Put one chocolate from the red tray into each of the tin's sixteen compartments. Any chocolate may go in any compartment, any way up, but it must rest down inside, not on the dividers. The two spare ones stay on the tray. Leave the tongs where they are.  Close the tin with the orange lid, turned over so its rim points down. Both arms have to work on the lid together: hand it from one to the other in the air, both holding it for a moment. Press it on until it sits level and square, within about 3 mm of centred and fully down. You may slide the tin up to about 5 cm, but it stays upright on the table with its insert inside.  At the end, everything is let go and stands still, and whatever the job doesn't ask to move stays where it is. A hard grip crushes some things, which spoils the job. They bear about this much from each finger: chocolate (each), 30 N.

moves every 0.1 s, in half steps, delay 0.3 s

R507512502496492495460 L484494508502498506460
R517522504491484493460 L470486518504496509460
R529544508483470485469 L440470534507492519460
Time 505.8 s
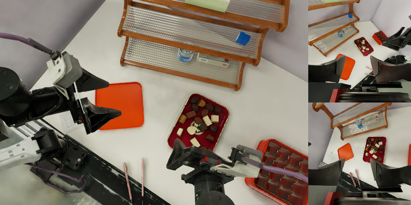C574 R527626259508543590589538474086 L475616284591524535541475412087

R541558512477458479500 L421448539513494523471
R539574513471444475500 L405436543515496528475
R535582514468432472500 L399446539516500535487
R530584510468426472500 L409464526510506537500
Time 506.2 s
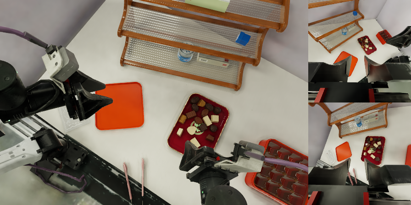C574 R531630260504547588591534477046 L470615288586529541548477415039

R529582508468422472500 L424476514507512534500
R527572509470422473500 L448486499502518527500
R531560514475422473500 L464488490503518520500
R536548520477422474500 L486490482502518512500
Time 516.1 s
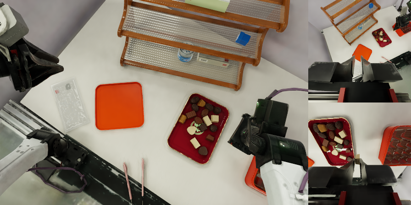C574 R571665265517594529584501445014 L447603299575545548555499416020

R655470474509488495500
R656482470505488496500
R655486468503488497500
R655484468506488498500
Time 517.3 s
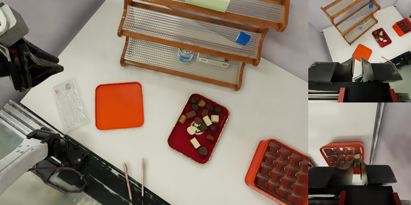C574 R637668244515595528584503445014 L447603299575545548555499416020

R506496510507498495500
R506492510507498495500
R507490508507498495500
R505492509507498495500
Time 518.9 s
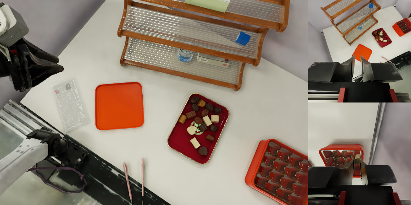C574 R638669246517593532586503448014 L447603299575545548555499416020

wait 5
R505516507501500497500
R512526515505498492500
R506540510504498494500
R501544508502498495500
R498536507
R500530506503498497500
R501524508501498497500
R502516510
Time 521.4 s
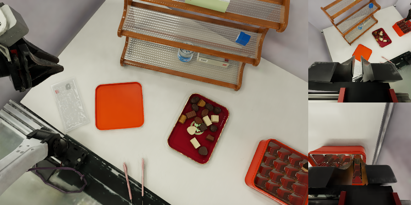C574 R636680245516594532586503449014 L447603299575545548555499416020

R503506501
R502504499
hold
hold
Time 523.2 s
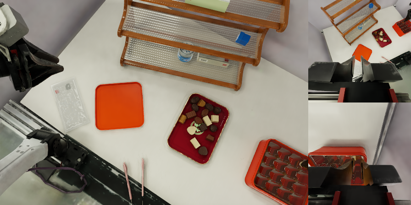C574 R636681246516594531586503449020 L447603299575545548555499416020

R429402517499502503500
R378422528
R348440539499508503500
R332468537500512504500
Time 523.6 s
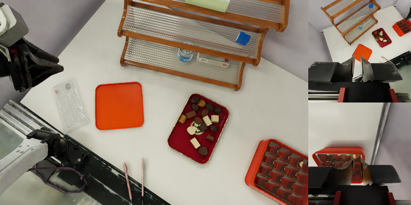C574 R636675247517593532586502450020 L447603299575545548555499416020

R331492533498516505500
R344502534499520503500
R354502537500522500500
R356500538502524499500
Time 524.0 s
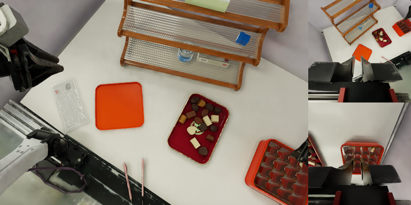C574 R614666255515593532588502453020 L447603299575545548555499416020

R357498540504524499500
R358500538504524499500
R357504536502526499500
R359506535502526499500
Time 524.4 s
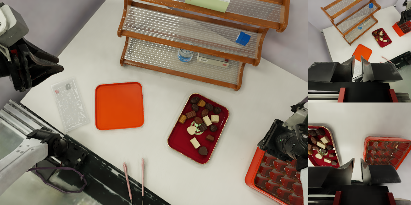C574 R589667263515594531587502452020 L447603299575545548555499416020

R361508534502526499500
R363514534499526498500
R366520537497526499500
R393540533497526497500
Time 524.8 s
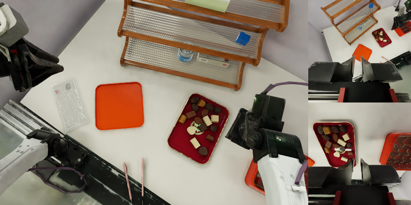C574 R564667271516593532586503449020 L447603299575545548555499416020

R421558522497524497500
R466562507497522497500
R493558505500520496500
R511540500502516495500
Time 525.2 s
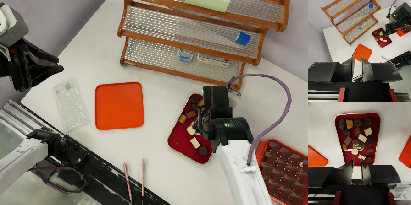C574 R541670278516593531585503447020 L447603299575545548555499416020

R515530494500512494500
R516522492498510494500
R515518490496508495500
R517518487494508496500
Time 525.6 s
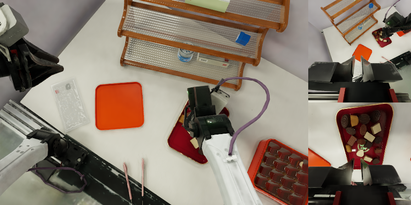C574 R537676280518593531582504442020 L447603299575545548555499416020

R516518485494508496500
R514518486494506496500
R510514487495504498500
R506506493
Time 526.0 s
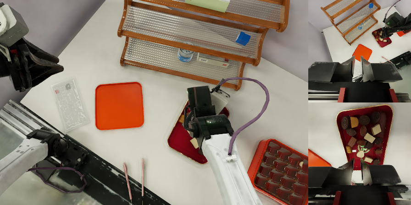C574 R537677280519593532581504441020 L447603299575545548555499416020

R504500499
hold
hold
R502506506504502500526
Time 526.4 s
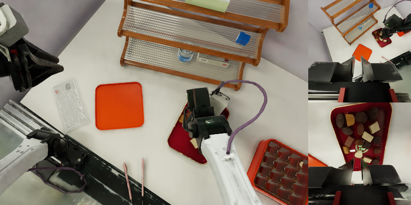C574 R538679279520593529580501440020 L447603299575545548555499416020

R503514514506502500526
R504524511506502500519
R504528509
R504528505503502501500
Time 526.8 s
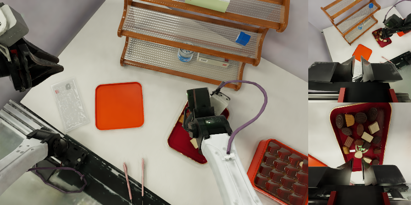C574 R538679278521593530580501440035 L447603299575545548555499416020

R501526504
R500520506
R500518504
R499516503500500500500
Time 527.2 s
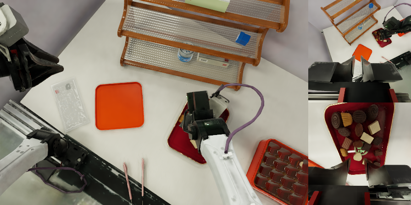C574 R539684278521593530579502439045 L447603299575545548555499416020

R499516503
R499514503
R499510503
R499506503
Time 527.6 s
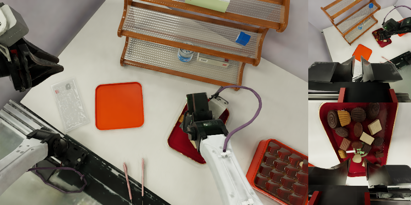C574 R539687278521593529579501439045 L447603299575545548555499416020

R499504503
hold
hold
hold
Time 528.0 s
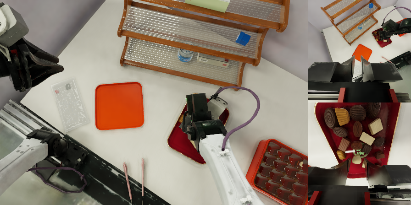C574 R539688278521593529579501438045 L447603299575545548555499416020

hold
hold
hold
hold
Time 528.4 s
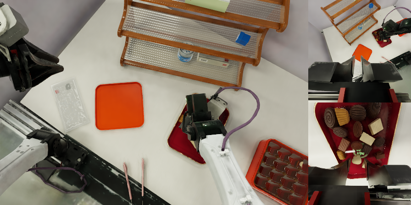C574 R539688278521593529579501438045 L447603299575545548555499416020

hold
R500500500498500501494
R500500500498498501494
R500500500498500501488
R500498500498498501488
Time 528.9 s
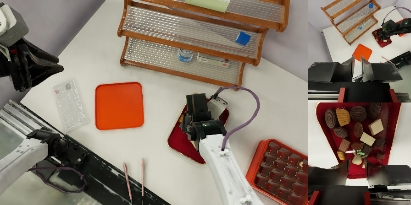C574 R539688278521593530579502438045 L447603299575545548555499416020

R498496501500498500488
R498496501500498500490
R500496500500500500491
R500496500500500500494
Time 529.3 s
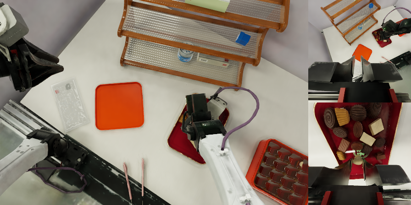C574 R539689278521593529579501438031 L447603299575545548555499416020

R498496501500498500504
R500472500
R498448501
R518408497
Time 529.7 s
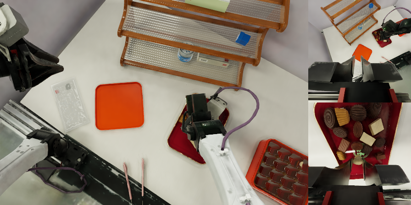C574 R539689278521593529579501438031 L447603299575545548555499416020

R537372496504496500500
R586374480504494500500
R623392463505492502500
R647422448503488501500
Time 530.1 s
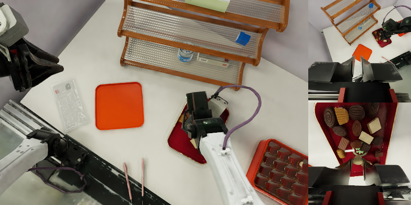C574 R540685277522594527579499438031 L447603299575545548555499416020

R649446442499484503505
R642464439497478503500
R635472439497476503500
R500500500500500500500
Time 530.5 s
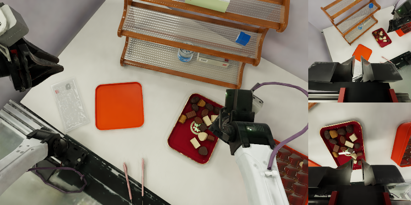C574 R561669274523593529577501436024 L447603299575545548555499416020

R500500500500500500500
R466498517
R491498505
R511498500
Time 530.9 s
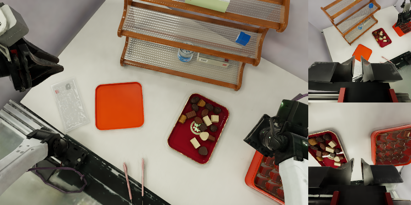C574 R580667266524594526576499435022 L447603299575545548555499416020

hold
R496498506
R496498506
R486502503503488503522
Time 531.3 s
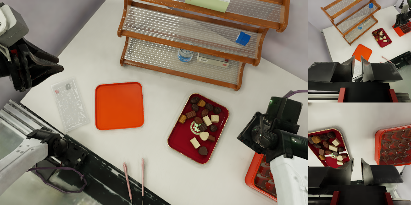C574 R578667267523594526577499436022 L447603299575545548555499416020

R475506501503478503522
R457514495503458503517
R442522488503442501500
R427520488507428502500
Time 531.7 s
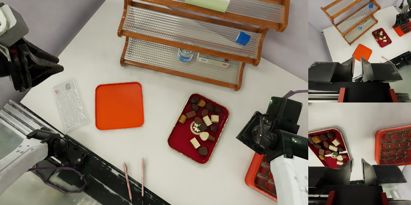C574 R577667267523594527578499437035 L447603299575545548555499416020

R418514493511418500500
R418512497513414501500
R419514497513412501500
R419516497512412504500
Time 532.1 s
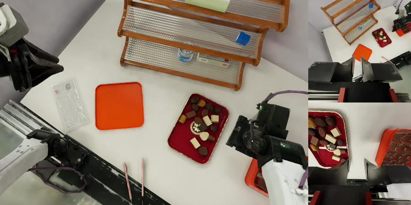C574 R571672263514595528590499456044 L447603299575545548555499416020

R418518493512410504500
R425516495512418504500
R429514495512424504500
R444508498512440504500
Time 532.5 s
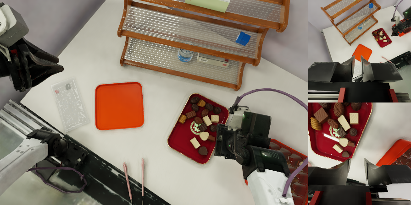C574 R560676261501595531600501493044 L447603299575545548555499416020

R453504501512452504500
R467498502510468503500
R475494503510478503500
R480494503508486503500
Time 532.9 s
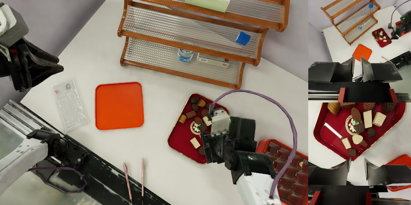C574 R552679259489595531597503525044 L447603299575545548555499416020

R482494503508490503500
R482494503508492503500
R484494502508492503500
R485494501506492504500
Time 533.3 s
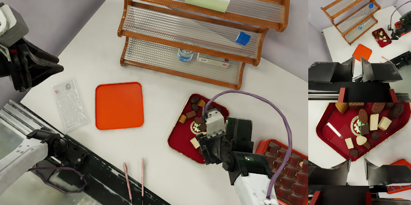C574 R551679259487594531594502533044 L447603299575545548555499416020

R490496502503496503500
R494500502
hold
hold
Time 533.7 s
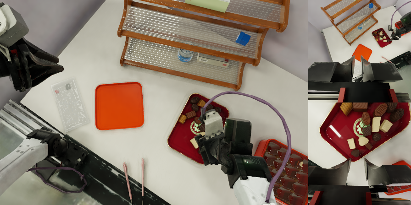C574 R549678260485593533593503536044 L447603299575545548555499416020

hold
hold
hold
hold
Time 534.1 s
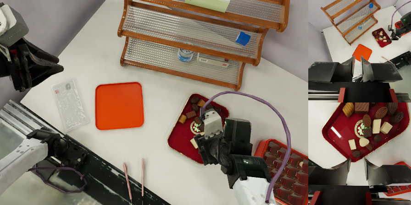C574 R548678260484593534593503537044 L447603299575545548555499416020

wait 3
R500510506502500499500
R497518514506500500500
R494528511504498499500
R490534506
R489534504
R492530501500498500500
R497526503
R500524504
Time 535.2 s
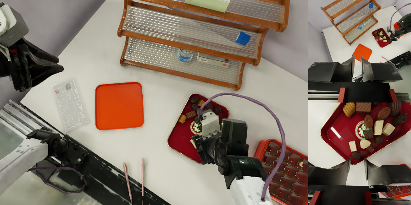C574 R547682260484592534592502538044 L447603299575545548555499416020

R501524502497502499500
R500522500
R500518500
R501516497
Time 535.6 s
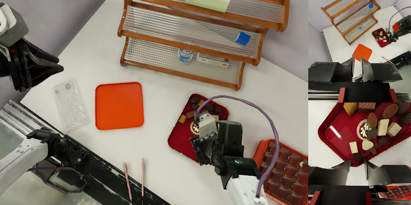C574 R546685260483593534592502539044 L447603299575545548555499416020

R501512497
R502510499
R503506501
R503506501
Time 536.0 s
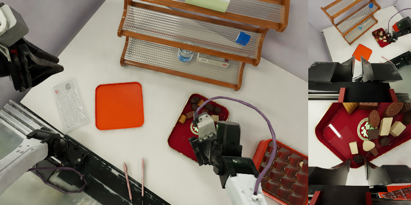C574 R546687259483593533592503539044 L447603299575545548555499416020

R503506501
R502506499
R502506499
R502504499
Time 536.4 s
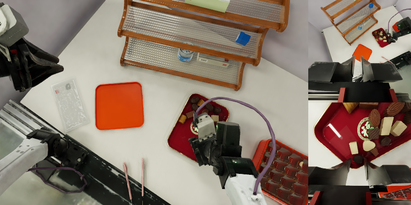C574 R546688259483593534592503539044 L447603299575545548555499416020

hold
hold
hold
hold
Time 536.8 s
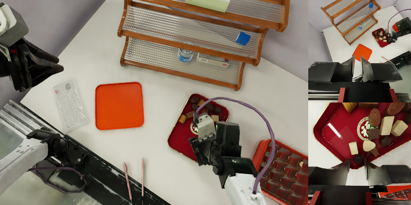C574 R546688259483593533592503538044 L447603299575545548555499416020

hold
R500500500498500501494
R500500500498500501494
R501500502498500501488
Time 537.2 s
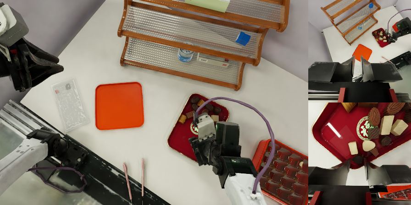C574 R546688259484593533592502538044 L447603299575545548555499416020

R501498502500500500488
R499496503500500500488
R499494503500500500490
R499494503500500500494
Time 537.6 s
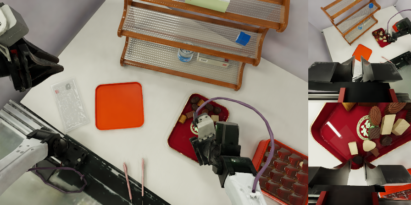C574 R546689259484593532592503538035 L447603299575545548555499416020

R499494503500500500494
R501470502500500500494
R501446502500500500504
R522406502502512499500
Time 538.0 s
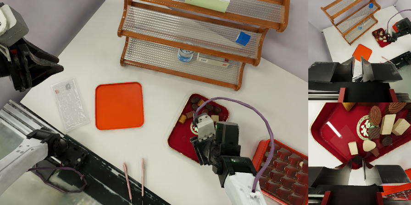C574 R546689259484593532592503538032 L447603299575545548555499416020

R546374502504526500500
R597382490504542500500
R642406479502554499500
R672442464496560500500
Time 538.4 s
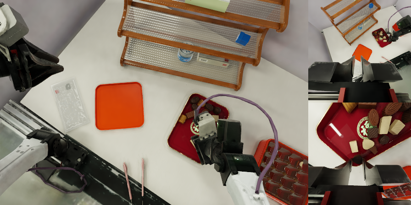C574 R547683259484594531593504537032 L447603299575545548555499416020

R675462458492560501500
R669466467494556502500
R670472475496554501500
R670482475496554501500
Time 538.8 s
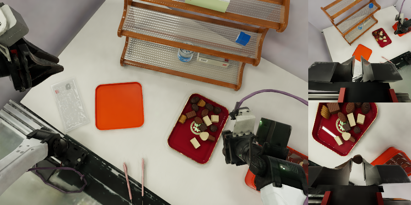C574 R567668258494593537599502511032 L447603299575545548555499416020

R670486473498554501500
R672490472498554501500
R673494472498556501500
R651512476500546500500
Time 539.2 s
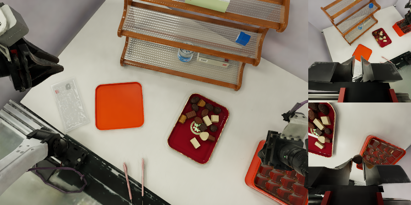C574 R594664255504593536598503481032 L447603299575545548555499416020

R628532476498538501500
R575546482498522501500
R547546493502512499500
R525528499503504497500
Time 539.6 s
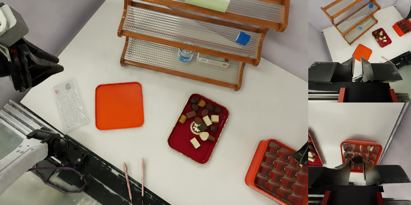C574 R620664252513593533589503455032 L447603299575545548555499416020

R519512499504502494500
R513510495
R510512492
R510512492
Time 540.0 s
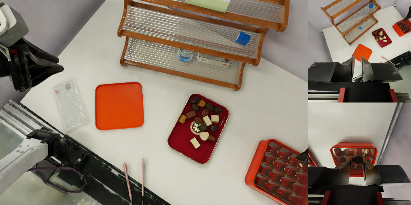C574 R626670251514594531587503450032 L447603299575545548555499416020

R507512491
R507510491
R508506493
R507500497
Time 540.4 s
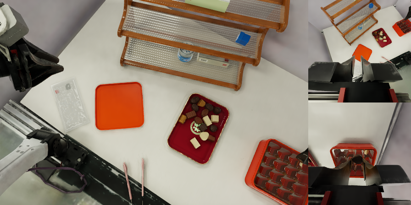C574 R626670251515594532587503450032 L447603299575545548555499416020

R504496500
hold
hold
hold
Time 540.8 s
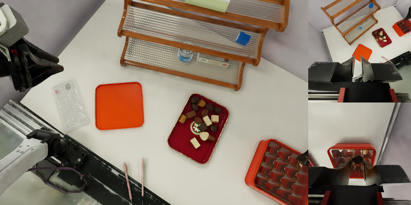C574 R627672250516594532586503449032 L447603299575545548555499416020

hold
R504504505503500497500
R509512512505502496500
R506520510
R500526506
R497530503500500500500
R494530502
R494524502499500503500
